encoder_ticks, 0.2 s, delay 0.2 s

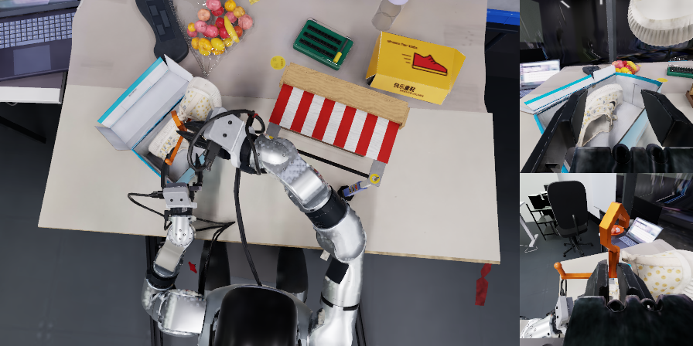R joints -121 -20 47 44 82 46 28, 317 176 358, 20 96 -21, 98 -20 1, 10. L joints 0 29 10 -53 -33 43 26, 308 226 146, 98 19 2, 20 -98 -9, 60. Camera 154 24 919, 19 3 -98, 17 -99 1
672,1815,2587,2546,2981,2569,2363,10,2050,2381,2167,1445,1669,2536,2343,60

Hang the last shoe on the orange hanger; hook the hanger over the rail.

731,1733,2597,2454,2981,2578,2416,0,1874,2657,2295,1721,1442,2697,2110,58
